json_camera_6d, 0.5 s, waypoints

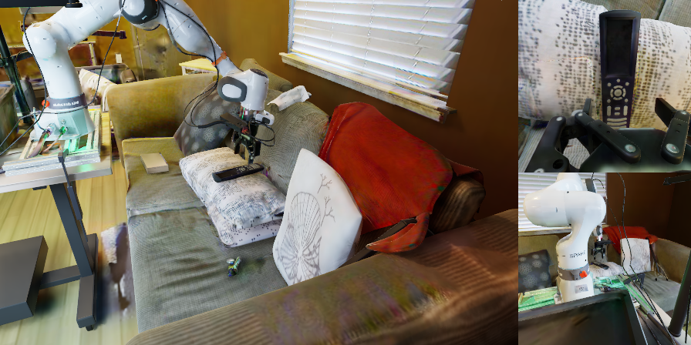R -65 -55 1325, -18 87 45, -62 -46 63, 88. Camera 424, 0 -87 -48
{"arm": {"position": [-0.065, -0.055, 1.325], "rotation": [-0.760, 0.164, -0.629, -0.623, -0.457, 0.635], "gripper": 0.088}}

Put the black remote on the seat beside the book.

{"arm": {"position": [-0.076, -0.004, 1.347], "rotation": [-0.760, 0.151, -0.632, -0.620, -0.458, 0.636], "gripper": 0.088}}
